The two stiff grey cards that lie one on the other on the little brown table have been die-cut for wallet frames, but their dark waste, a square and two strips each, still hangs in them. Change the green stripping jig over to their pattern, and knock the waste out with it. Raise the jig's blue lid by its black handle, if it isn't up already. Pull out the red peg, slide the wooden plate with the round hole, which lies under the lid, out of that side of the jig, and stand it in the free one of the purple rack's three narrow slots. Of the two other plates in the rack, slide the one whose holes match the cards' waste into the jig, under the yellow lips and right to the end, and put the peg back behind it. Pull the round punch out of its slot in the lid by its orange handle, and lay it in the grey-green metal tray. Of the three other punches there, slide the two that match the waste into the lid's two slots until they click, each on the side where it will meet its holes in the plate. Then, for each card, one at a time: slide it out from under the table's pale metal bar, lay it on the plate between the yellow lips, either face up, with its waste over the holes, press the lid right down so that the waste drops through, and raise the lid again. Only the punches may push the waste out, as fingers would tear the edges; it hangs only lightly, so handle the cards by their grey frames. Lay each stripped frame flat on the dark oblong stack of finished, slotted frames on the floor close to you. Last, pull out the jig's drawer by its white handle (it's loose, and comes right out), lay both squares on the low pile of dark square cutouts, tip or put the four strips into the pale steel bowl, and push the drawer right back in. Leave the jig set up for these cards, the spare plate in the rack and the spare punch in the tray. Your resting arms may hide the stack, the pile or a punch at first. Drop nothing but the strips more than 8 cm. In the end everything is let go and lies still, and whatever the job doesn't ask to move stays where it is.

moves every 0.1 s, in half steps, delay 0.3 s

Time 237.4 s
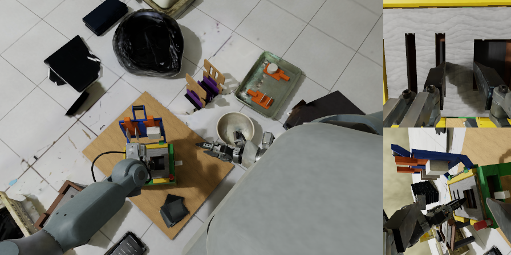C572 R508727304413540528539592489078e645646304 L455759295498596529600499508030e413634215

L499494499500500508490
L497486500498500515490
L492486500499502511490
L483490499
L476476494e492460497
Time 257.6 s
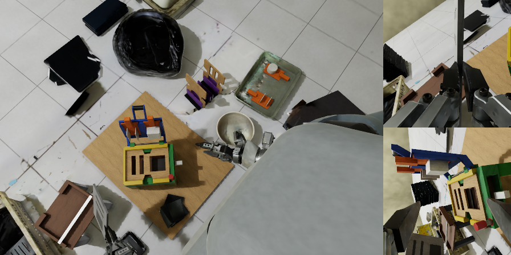C572 R508727304413540528539592489078e645646304 L432721240449523583581544538006e446632129

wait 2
L504490513508500485495
L507484526514500471495
L508480533517500468495
L508482533517500468495
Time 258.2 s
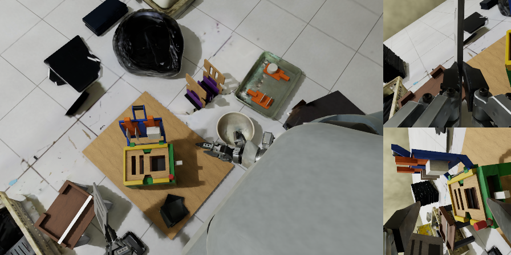C572 R508727304413540528539592489078e645646304 L432721241450524583583538539006e445631129

L510486532517502468495
L510488532519502470495
L508494530517500468495
L507498532519500467495
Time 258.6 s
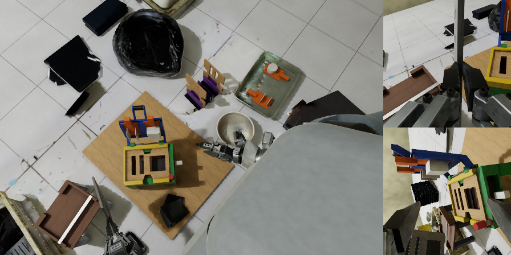C572 R508727304413540528539592489078e645646304 L434718247456525586590512542006e444630130

L507498532517500468495
L505504530517500468495
L508508530517502468495e522532491
L507514529517500468495e528538489
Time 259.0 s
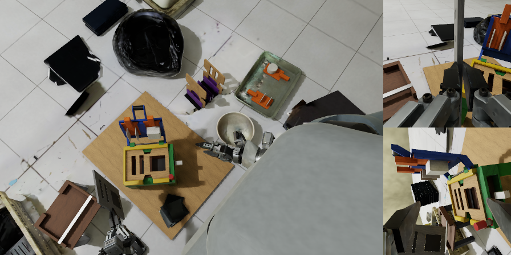C572 R508727304413540528539592489078e645646304 L436719254462525589589483542006e445632130

L504516526517500468495
L506520527517500468495
L503524527516500470495
L508528527514500468495e548560494
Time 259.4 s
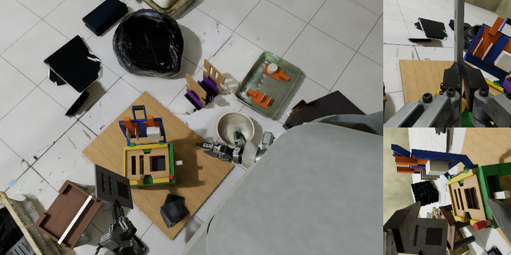C572 R508727304413540528539592489078e645646304 L439721260469522593581456538006e449640129

L507532526514500468495e558566493
L502534523517498468495
L500538524517498468495
L501538526516500467495
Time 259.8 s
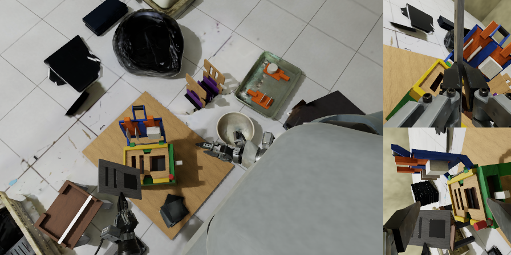C572 R508727304413540528539592489078e645646304 L442727267475517595567433530006e455651129

L504536526514500468495
L504538526514500468495e540560523
L508538527516500467495e541562528
L500538527516498467495
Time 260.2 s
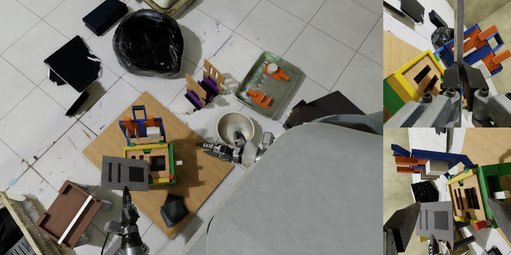C572 R508727304413540528539592489078e645646304 L443734272478511597548415521006e464664132

L500538527514500468495
L506540527514500468495
L514540522513500472495
L519538518510500478495
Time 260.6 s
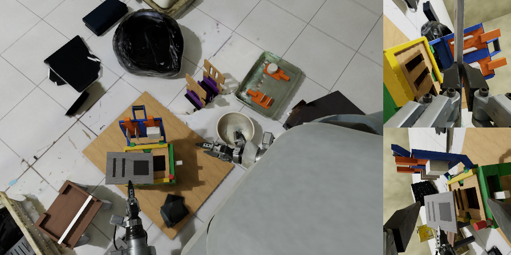C572 R508727304413540528539592489078e645646304 L446741279481505598525404510006e470675138

L516532512508500485495
L517524507505500493495
L517522504
L518516502
